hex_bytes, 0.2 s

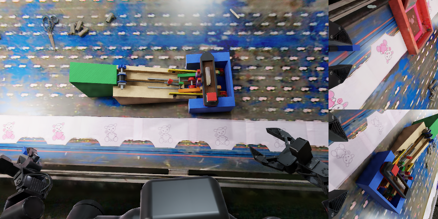R 276 900 111, -53 64 55, 72 0 70, 85. L -658 1010 65, -57 66 48, 64 -1 77, 37. Camera 1102, -7 97 24, 100 7 0

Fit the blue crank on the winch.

80080080080080080029E7837628EC8B28587A4A67
